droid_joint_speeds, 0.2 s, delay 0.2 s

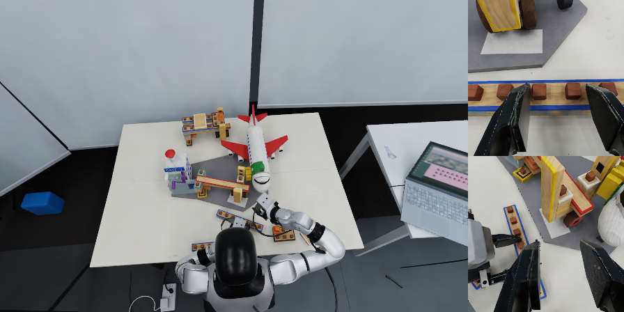R joints -33 -82 2 -40 103 55 -14, 264 -101 178, 58 53 -62, 69 -72 3, 36. L joints -29 25 -59 -31 -55 36 64, 242 -38 46, 78 -37 -50, -44 -90 -1, 51. Camera -83 6 1153, 52 -3 -85, -9 -100 -2

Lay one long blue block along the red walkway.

[0.00, 0.00, 0.00, 0.00, 0.00, 0.00, 0.00, 0.55, 0.00, 0.00, -0.01, -0.02, -0.02, 0.00, -0.01, 0.59]
